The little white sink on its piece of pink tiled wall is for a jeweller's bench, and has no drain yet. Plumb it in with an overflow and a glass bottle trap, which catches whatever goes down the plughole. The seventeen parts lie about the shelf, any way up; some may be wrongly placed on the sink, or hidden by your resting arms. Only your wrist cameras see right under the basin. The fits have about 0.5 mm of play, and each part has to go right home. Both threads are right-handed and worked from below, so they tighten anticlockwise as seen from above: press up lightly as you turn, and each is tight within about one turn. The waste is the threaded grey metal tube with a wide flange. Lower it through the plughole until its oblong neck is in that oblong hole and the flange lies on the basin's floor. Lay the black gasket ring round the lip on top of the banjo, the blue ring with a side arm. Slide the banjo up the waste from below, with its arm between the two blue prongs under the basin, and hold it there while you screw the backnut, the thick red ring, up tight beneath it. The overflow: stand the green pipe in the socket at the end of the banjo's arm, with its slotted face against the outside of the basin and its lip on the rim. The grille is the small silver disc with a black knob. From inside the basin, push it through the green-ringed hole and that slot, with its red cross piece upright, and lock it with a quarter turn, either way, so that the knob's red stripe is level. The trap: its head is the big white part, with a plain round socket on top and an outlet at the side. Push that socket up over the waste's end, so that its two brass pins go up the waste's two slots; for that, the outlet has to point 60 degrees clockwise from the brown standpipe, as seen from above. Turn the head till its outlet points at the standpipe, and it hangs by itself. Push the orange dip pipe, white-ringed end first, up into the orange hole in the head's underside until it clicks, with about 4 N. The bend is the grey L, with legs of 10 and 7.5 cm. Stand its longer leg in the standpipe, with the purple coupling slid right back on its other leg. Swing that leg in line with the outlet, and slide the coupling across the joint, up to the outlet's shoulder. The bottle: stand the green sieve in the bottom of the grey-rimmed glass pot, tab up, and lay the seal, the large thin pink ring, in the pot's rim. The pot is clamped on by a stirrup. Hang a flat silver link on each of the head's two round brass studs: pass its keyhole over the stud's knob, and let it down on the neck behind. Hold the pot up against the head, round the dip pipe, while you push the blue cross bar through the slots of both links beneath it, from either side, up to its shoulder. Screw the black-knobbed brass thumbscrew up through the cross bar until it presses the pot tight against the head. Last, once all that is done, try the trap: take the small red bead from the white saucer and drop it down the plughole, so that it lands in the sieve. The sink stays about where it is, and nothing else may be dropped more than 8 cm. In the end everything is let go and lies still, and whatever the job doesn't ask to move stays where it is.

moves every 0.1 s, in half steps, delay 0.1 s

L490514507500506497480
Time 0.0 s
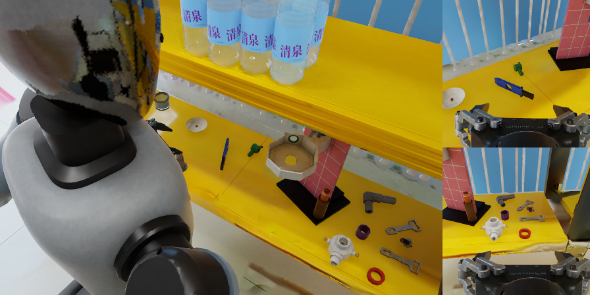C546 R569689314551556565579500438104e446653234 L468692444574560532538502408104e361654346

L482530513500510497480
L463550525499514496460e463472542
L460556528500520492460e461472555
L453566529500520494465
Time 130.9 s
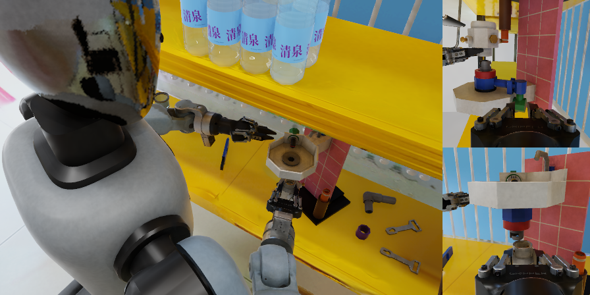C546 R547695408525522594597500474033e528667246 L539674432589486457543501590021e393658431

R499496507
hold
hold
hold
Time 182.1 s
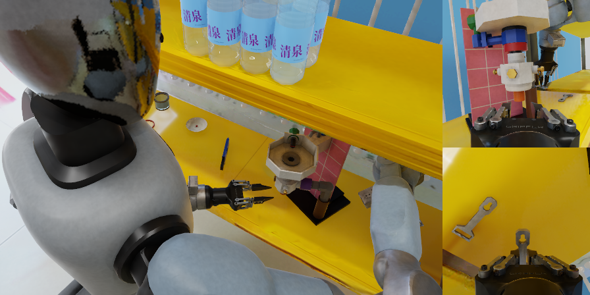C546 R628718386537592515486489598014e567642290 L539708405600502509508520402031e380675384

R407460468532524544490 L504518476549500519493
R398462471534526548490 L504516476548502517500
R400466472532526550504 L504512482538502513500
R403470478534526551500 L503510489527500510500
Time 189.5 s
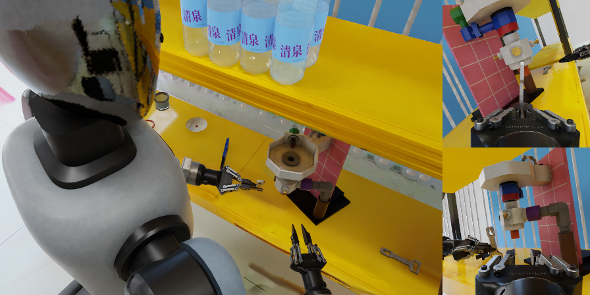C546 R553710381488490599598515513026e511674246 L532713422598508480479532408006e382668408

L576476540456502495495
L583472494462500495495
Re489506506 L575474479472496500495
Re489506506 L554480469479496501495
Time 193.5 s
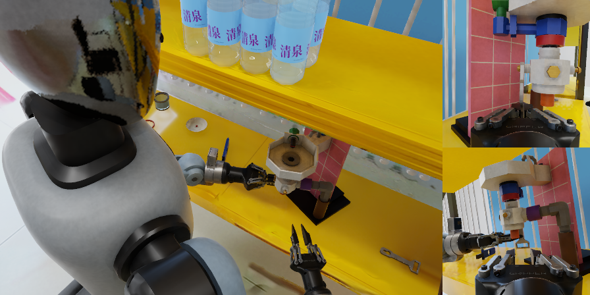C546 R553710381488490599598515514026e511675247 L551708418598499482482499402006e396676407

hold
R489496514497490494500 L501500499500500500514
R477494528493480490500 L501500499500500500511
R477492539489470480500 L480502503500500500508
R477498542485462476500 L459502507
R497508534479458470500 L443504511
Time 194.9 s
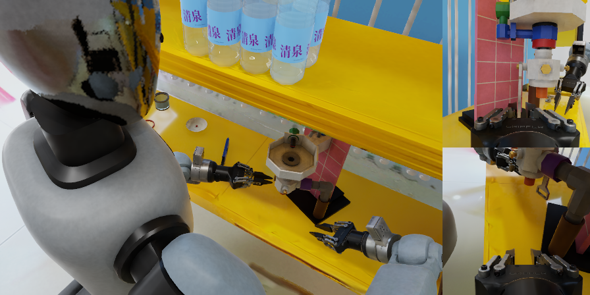C546 R573726384448568552563490577029e555657277 L540709419598499482482499402015e387672407

R618506471468488464500e559428548
R615500468468490464500e555426541
R619494464468492462500
R618484465468496462500
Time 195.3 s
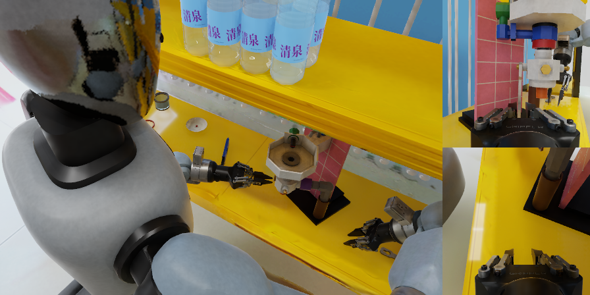C546 R597727376466589529555494584030e565645287 L540709419598499482482499402015e387672407

R615478465465498462500
R603470468469500463500
R589466471473502467500e524442524
R567472474479502476500e520448514
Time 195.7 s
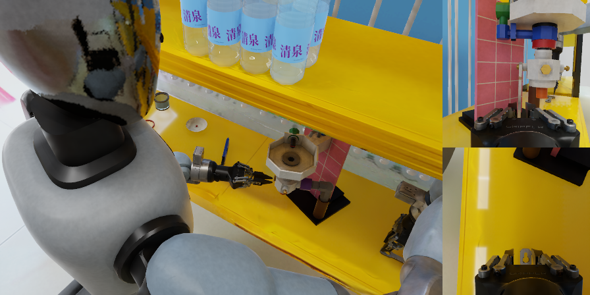C546 R618723369491599507554499584030e570636293 L540709419598499482482499402015e387672407

R554474478485500479500
R528488489492500489500
R506496500
hold
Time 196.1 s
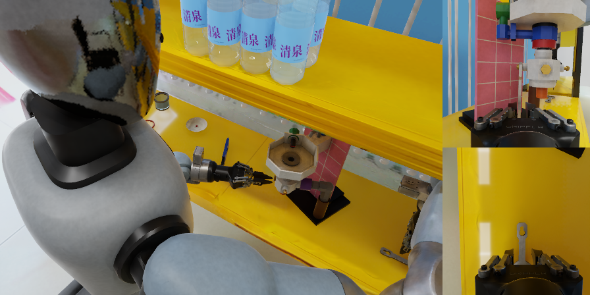C546 R625720367499600500554501584030e572631295 L540709419598499482482499402015e387672407

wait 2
R501528499
R501556499
R497562494
R499548496
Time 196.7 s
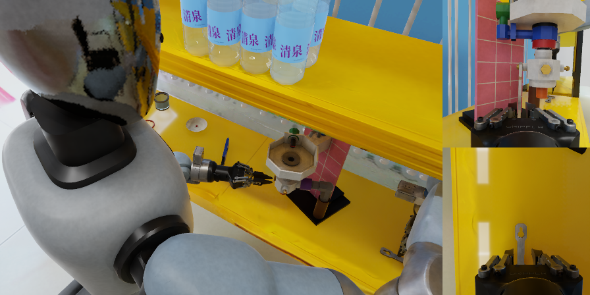C546 R625728366500600500554501584030e571632297 L540709419598499482482499402015e387672407

R503528500500502500491
R500518500500500500491e503492503
R501510499500500500480e504488499
R504500496499500499485
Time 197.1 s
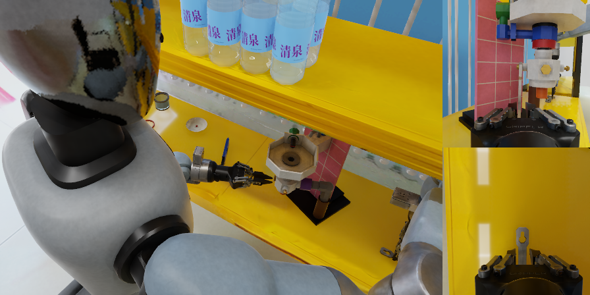C546 R625732367500600500554501584017e571633299 L540709419598499482482499402015e387672407

R503500497501500499491
R503500500501500499495
R501500499500500500495
R500500500500500500495
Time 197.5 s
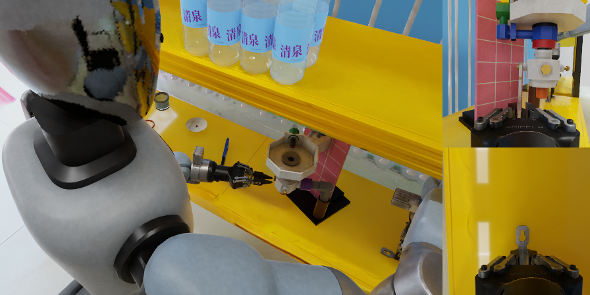C546 R625732366500600500554500584014e571632298 L540709419598499482482499402015e387672407

R500484500
R500466500
R503444500
R503432503
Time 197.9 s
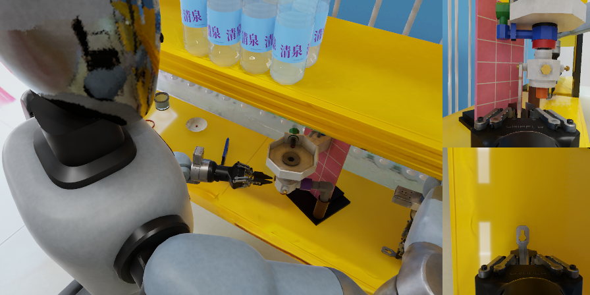C546 R625726366500600499554501584014e572631297 L540709419598499482482499402015e387672407

R503454506
R501482504e506484497
Re503490500
R504498499
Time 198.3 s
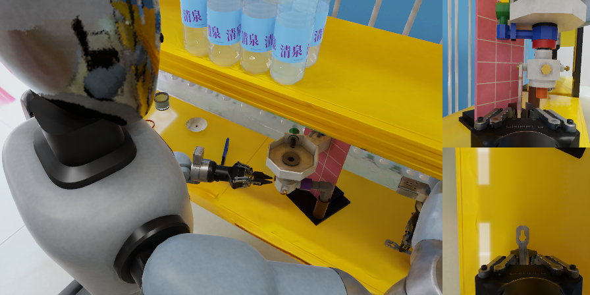C546 R625721366500600500554500584014e573628295 L540709419598499482482499402015e387672407

R503498500
hold
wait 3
R484496504510496504490 L481494518494496500500
R467492510520490506490 L463488534489490500500
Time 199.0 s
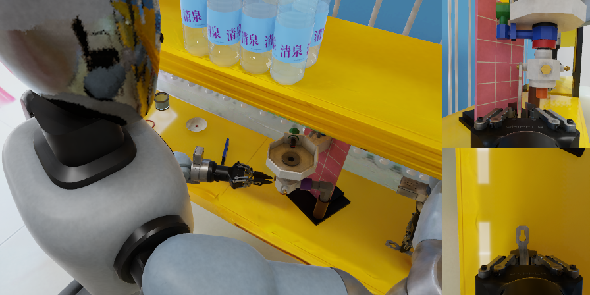C546 R624720367499600503553498584014e573628291 L539708421599498483483497402015e385671407

R446490511530486510504 L439486552482482504500
R425486521539484514500 L425480560476478504500
R416484523545488517490 L409476567473472507500
R412484525548490520490e477514408 L402472571469468511500
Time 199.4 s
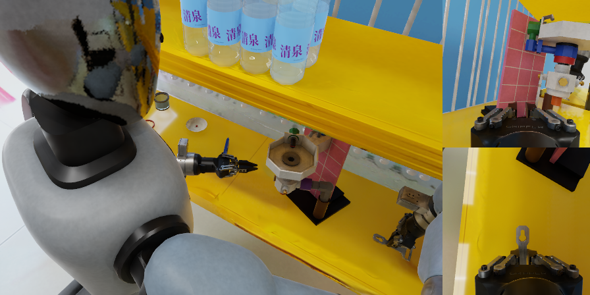C546 R612717371489595529548479585014e571630276 L524704435600500500500480402015e373662405

R416486523545492520504e475516423 L396470566466464514500
R426486519541496522500 L395470564466462517500
R435488519537500520490 L392472556466460520500
R443492514531504517490 L392474556467458521500
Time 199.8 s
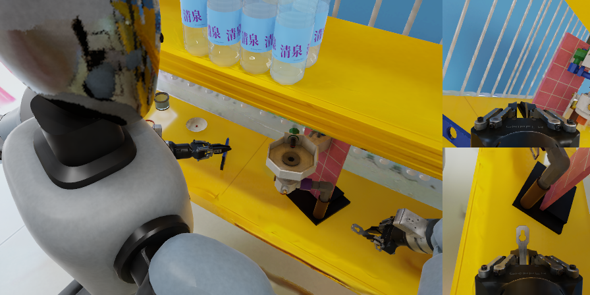C546 R597713376475578557550460577014e566633261 L502699451595516528532458415015e356646400

R445492512527504519504 L394480546469456525500
R445492512527506519500 L395484545470456527500
R442490515530510521490 L396488540473456527500
R432490514531512526490 L396494540476454530500
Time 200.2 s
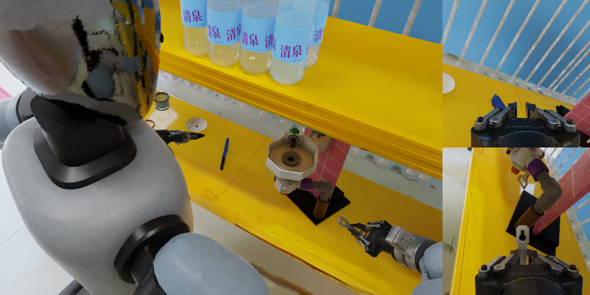C546 R586710380469560574560452564014e561637253 L479698462575543550566451443015e346632391

R422488518534518531504e456538459 L398500539477454528505
R414486521538522536500e447546457 L399502537480454528505
R408484521538528538490 L395514542481452530505
R407484522535532541490 L398518542483454528500
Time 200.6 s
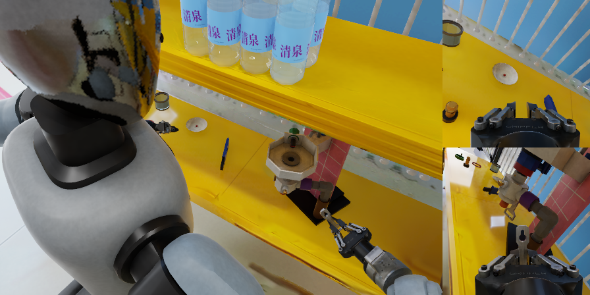C546 R571706385474530592581455538014e552644245 L455702470541566562591463479020e345631386

R404480522531534543504 L395524545484452530500
R405480523528536543500 L391530549487450530500e528554534
R412478522524536541490e421556474 L394536549490452527500e531552537
R421480522520536540490e415560480 L392544544490452524500
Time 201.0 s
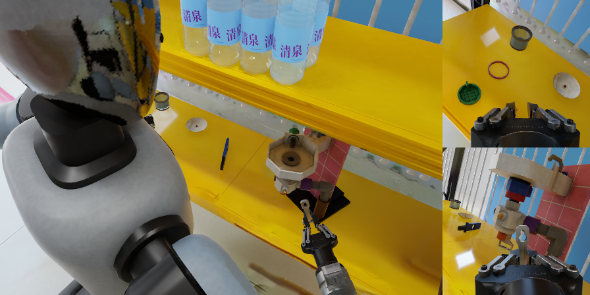C546 R555702390495506600597477506014e540652239 L431708478502578562597484517021e349639392

R438480517512532533504 L404540539491458523500
R446484514510526527500 L416538535493464518500
R463486511508520520490 L438530528496474513500
R469492508504516516490 L452524519497480508500e510494533
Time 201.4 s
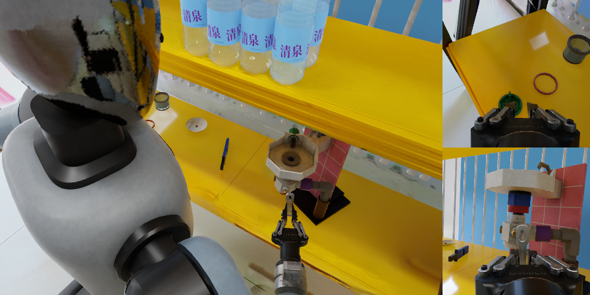C546 R546699393516499599599497484014e528660237 L414715485476580556591498542021e354644399

R484496504500510508504 L476514510499488504500e503490525
R489496503 L490504504
R499498501501500501490
hold
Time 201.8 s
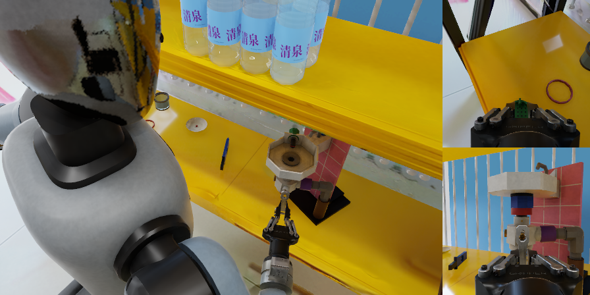C546 R544699394520500598598500480014e525662237 L411716486472579554588500547021e355643402

R499500499500500500504
R500498500
R500500500500500500490
Re492504500
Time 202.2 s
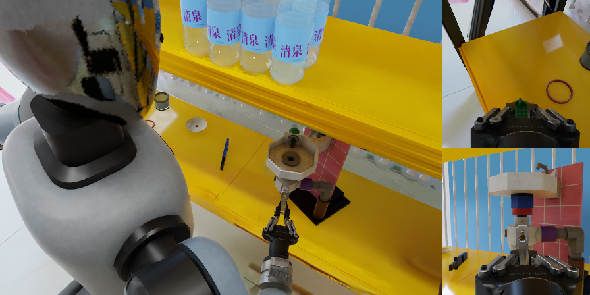C546 R544699394520499598598500480014e525662237 L411716486472579554588500547021e355643402

R500500500500500500504
hold
R499500501500498500490
hold
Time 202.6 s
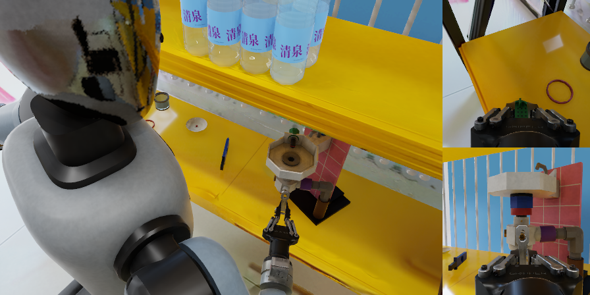C546 R544699394520499598598500480014e524662237 L411716486472579554588500547021e355643402

R501500499500500500504
hold
R500500500500500500490
hold
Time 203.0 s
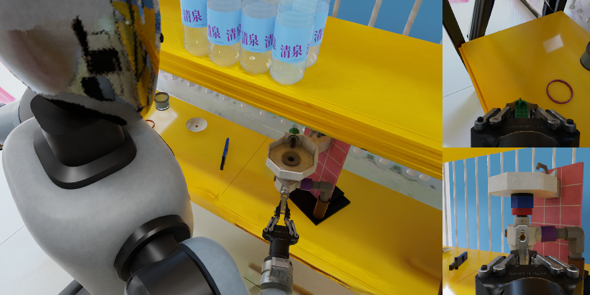C546 R544699394520499598598500480014e524662237 L411716486472579554588500547021e355643402

R500500500500500500504
R500500503500500500490
R500502506500500500495
R500500506500500500495
